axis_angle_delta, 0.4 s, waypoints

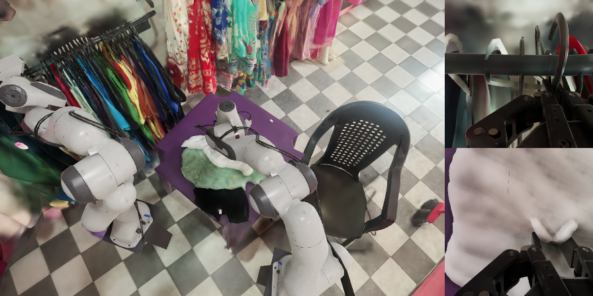R 503 89 63, 0 0 -100, -99 17 0, 29. L 308 884 480, 46 68 -57, 82 -57 0, 7. Camera -97 -93 1292, 41 14 -90, 32 -95 0

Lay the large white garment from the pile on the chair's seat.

right position: -0.2 -0.3 6.8; rotation: 0.01 0.85 -0.53 0.6; gripper: 0.0
left position: 0.5 1.2 -3.2; rotation: -0.35 0.92 0.14 0.5; gripper: 0.0
